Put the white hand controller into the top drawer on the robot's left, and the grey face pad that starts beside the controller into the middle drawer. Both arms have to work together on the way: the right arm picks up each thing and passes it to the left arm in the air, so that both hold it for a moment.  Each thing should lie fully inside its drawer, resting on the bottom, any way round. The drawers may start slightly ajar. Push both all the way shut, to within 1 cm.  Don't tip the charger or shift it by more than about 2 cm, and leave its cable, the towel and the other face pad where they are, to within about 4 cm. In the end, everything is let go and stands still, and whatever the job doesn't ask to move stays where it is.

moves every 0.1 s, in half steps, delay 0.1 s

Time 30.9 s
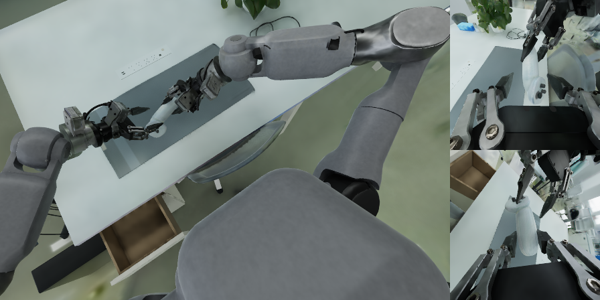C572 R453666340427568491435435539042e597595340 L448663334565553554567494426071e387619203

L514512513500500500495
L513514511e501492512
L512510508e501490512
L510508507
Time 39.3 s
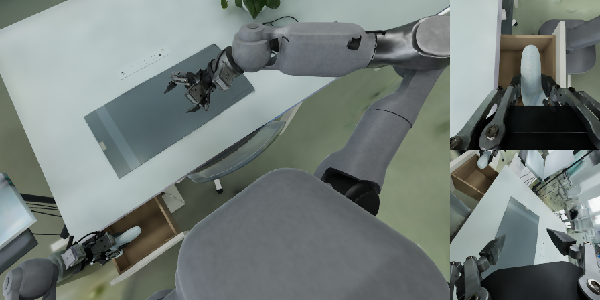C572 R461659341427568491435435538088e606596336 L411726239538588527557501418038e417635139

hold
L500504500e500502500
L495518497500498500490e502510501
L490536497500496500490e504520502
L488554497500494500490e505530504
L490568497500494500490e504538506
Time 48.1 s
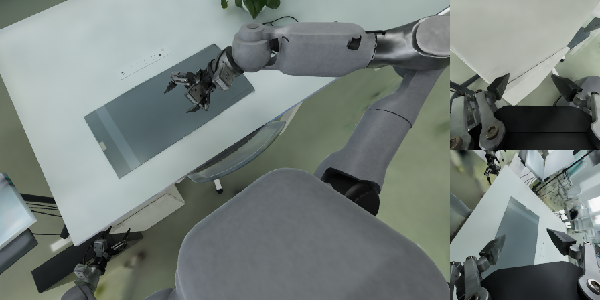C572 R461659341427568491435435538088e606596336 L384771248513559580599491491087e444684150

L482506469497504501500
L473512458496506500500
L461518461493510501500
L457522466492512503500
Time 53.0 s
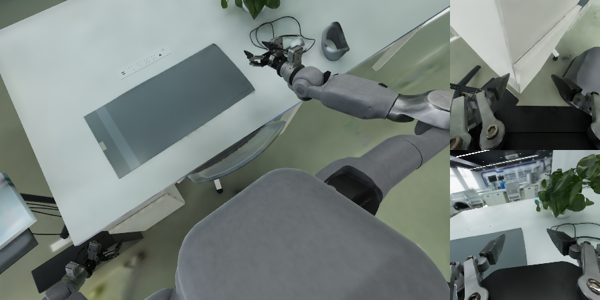C572 R530684424447531579584505554088e636628311 L373787239525570567595494470087e424683166

R663488614490556506500e501512498
R707490618485570508500e499514497
R740496605481580511500e498518499
R752502575477582516500e497520501
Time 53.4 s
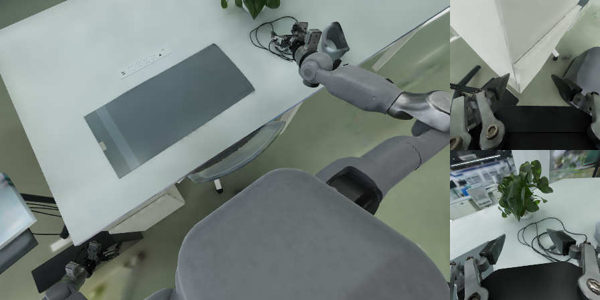C572 R565684445483539591598513513088e636630311 L373787239525570567595494470087e424683166

R749520536471582519500e496520503
R729528500467578522500e494520504
R692536471464570525500e493520505
R653544450465560527500e493520505
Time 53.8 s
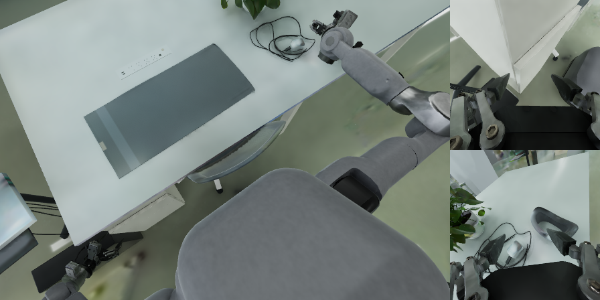C572 R612690448525560576587521455088e635634311 L373787239525570567595494470087e424683166

R613540441467550526500e493518505
R579534443471540524500e493514505
R548522456480528519500e495510506
R524514474488514512500e496508503
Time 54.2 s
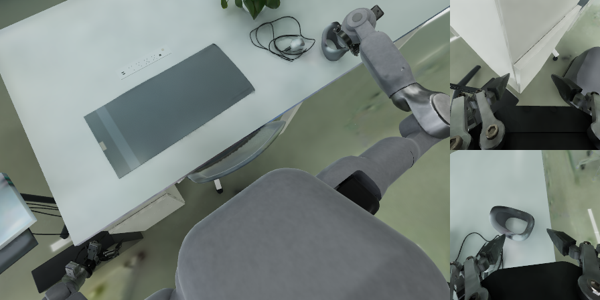C572 R632699436534580550563520425088e634637312 L373787239525570567595494470087e424683166

R509508491496506505500e497506501
hold
hold
hold
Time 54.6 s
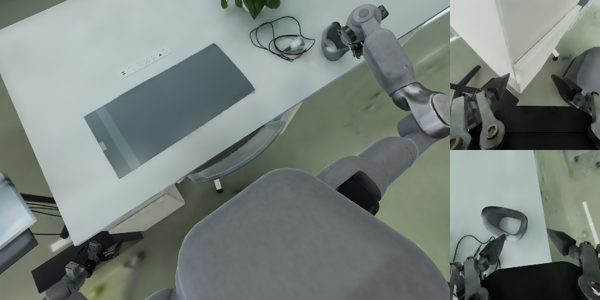C572 R634700434533583545559519422088e633637313 L373787239525570567595494470087e424683166

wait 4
R502502501 L502500501
R505504504
R508508511 L504500502
R510510516 L505500503
R511512519e494492513 L507500503
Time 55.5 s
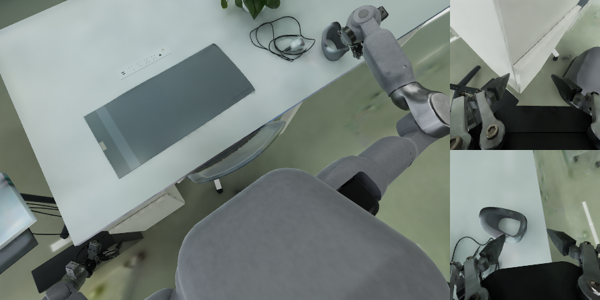C572 R636702435534583545559519421088e633638314 L373787239525569567595494470087e424683166

R512512521e489500513 L506500505
R515512520 L506500505
R512512521 L508500506
R505510513 L506500505
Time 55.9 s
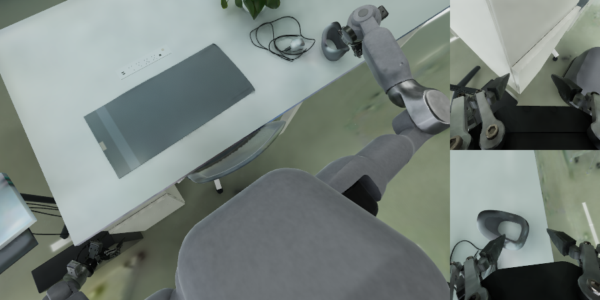C572 R639704439534583545559518421088e631639316 L374787240525570567595494470087e425683165

R503510512501500503492 L506500505
R506510514500498500492 L508502506
R504512511499498502494 L508502506
R502512510501500503488 L508502506e496496498
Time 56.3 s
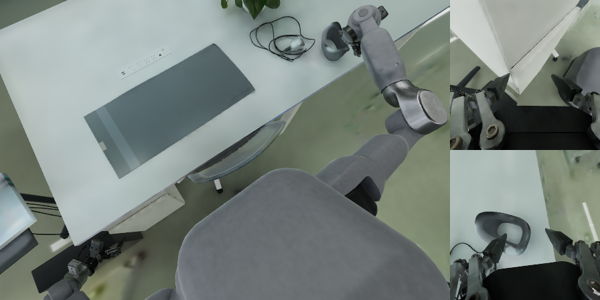C572 R640706441534583545559518421082e629642318 L375787241525570567595494470087e425683165

R503514508502500501489 L506500505e495494497
R502516505500500500492 L508502502
R502512505 L505502503
R500510504500500500489 L505502503
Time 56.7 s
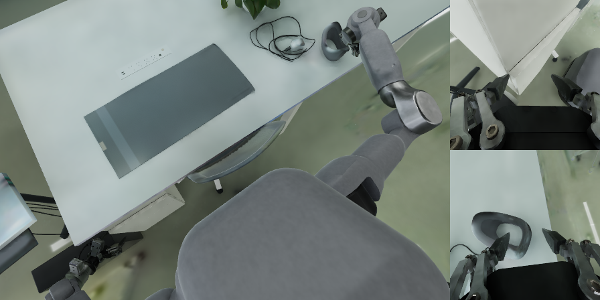C572 R641709442534583545559519421071e627644319 L376787242525569567595494470087e425682164

R500510504500498500489 L505502503
R500510504499498502492 L505502503
R502510505 L504502502
R500508504 L506502501
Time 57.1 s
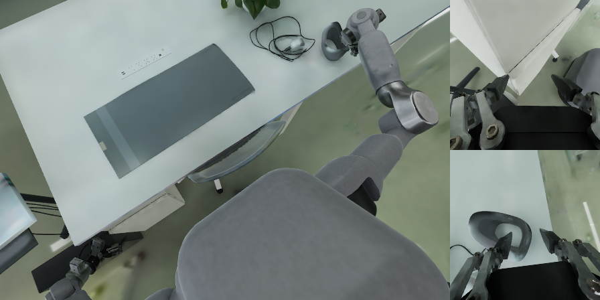C572 R641711443533583545559519421061e626645319 L376786242525569567595494470087e425682164

R498508504 L506502501
R500506504500500500494 L504502502
R500508504500500500494 L504502502
R498510504 L504502502
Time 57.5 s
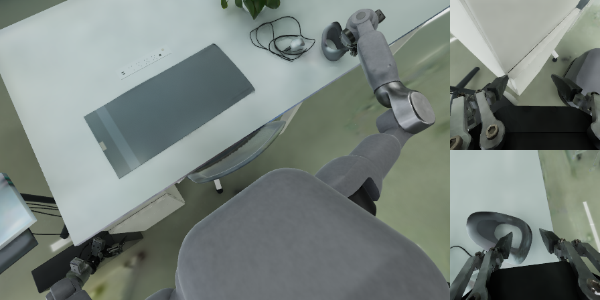C572 R642712444534583544559519421058e626646320 L376787243525570567595494470087e425682164

R499510502 L504500502
R501510503 L504500502
R501506503
R498508504 L504500502
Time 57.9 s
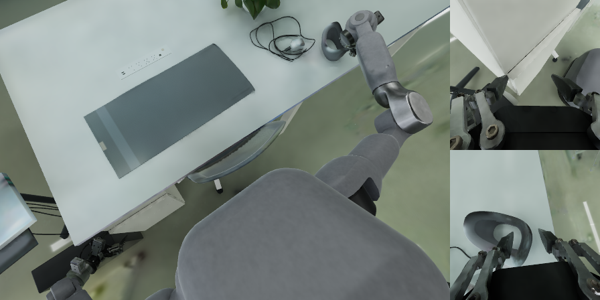C572 R642714444534583544559519421055e625647320 L376787243525570567595494471088e426682164

R500508504 L503500504
R498506504 L503500504
hold
hold
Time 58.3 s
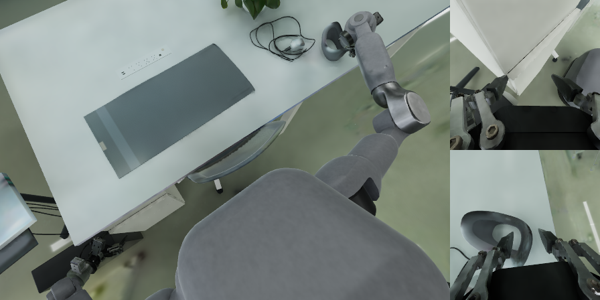C572 R642715444534583544559519421055e624648321 L376787243525570567595494471088e426682163

hold
hold
R500500500502498501460 L506500496
R500500500502500501460 L509500491
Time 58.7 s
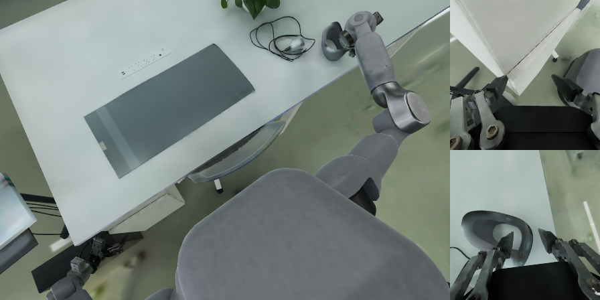C572 R642715445533583545559519421051e624648321 L376787243525570567595494471088e426682163

R503498499500500500460 L514500480
R500496500500500500473 L519500474
R502500501500500500475 L519500474
R502500501500500500475 L519500474
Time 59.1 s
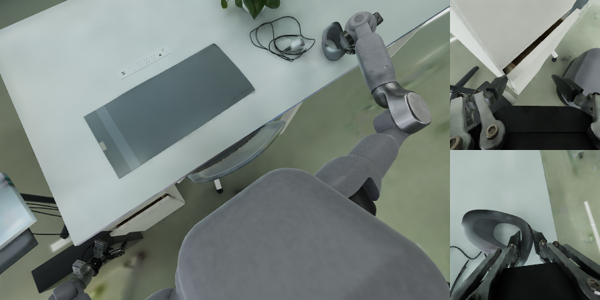C572 R642715445533583545559519422026e625648320 L379787240525570568596494471089e427681160

R500500500500500500475 L520500472498502499500
L521500470
L519500474
L519500474498502499500
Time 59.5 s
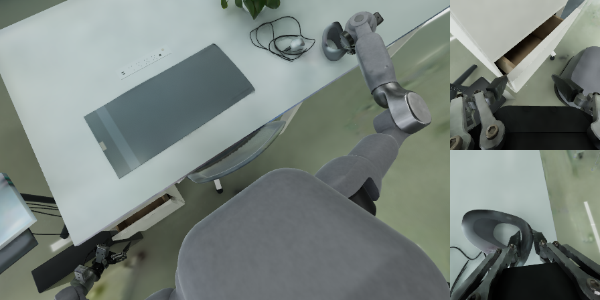C572 R642715445533583545559519422026e625648320 L382787235525570567595494471089e429680156

L520500472
L521500470497502501500
L521502470
L514500480
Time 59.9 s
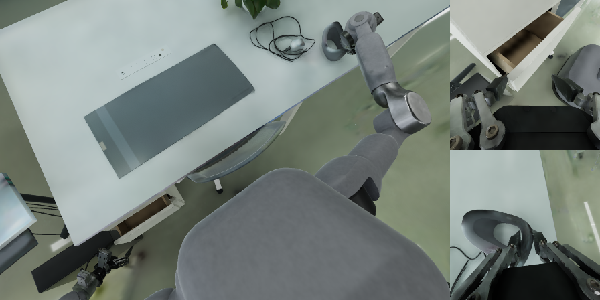C572 R642715445533583545559519422026e625648320 L385787231525571566595494470089e431678152

L514500480498502499500
L517500475
L521500470496502498500
L521500470
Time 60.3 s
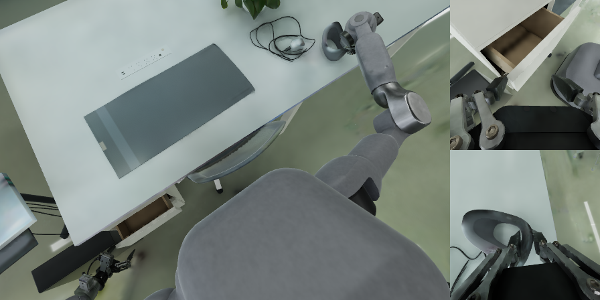C572 R642715445533583545559519422026e625648320 L388787227525571565595494470089e432676149

L514500480
L514500480
L517500475
L519500469497500501500
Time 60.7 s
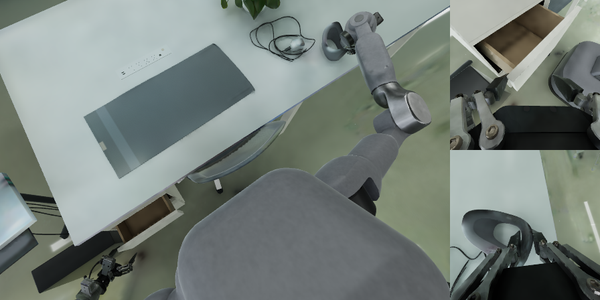C572 R642715445533583545559519422026e625648320 L390787223526572565595493470089e434674147

L519500469
L514500480
R500498500 L512500479496502498500
R500496500 L514500476
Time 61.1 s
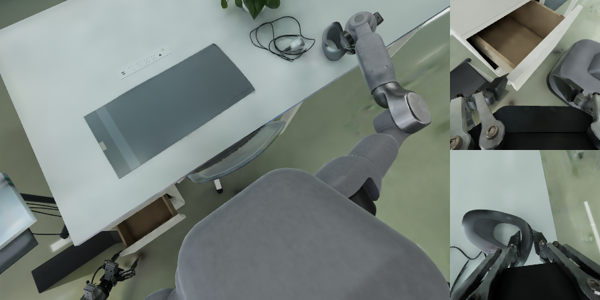C572 R642715445533583545559519422026e625648320 L393787219525573564595493470089e436672143

R500494500 L519500469
R502492501 L519500469
R502494501 L512500479
R502490501 L512500479497502501500
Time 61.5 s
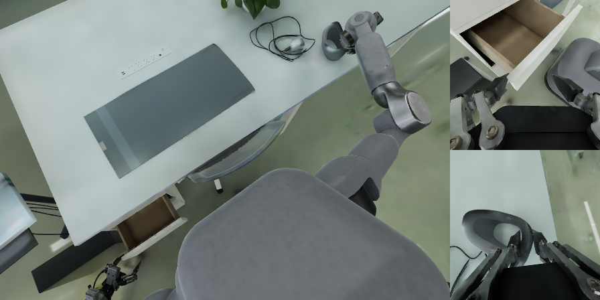C572 R642715445533583545559519422026e625647320 L396787215526573563595492470089e437670141

R503486499 L515500474
R502484501 L519500469
R504484502 L519500469496502500500
R502488501 L512500479
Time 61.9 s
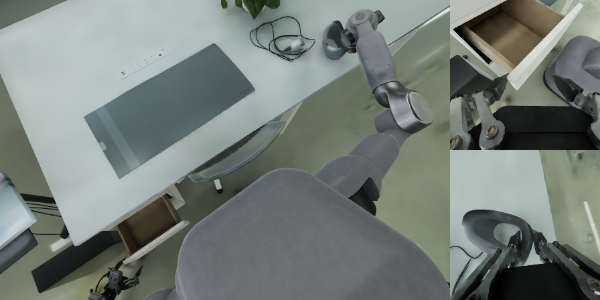C572 R642713444533583545559519422026e625647320 L399787211525574563595493470089e439668139

R502486501 L512498479
R502484501 L514498476
R503482499 L519500469
R503482499e508482497 L517500470498500499500
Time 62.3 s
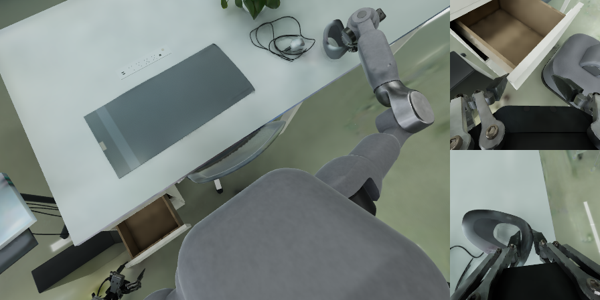C572 R642711444533583545559519422026e625646320 L402787207526575561595492470089e440666137

R503486499 L511500481
R504488497 L511500481
R499488497 L514500476497500501500
R502486496 L517500468
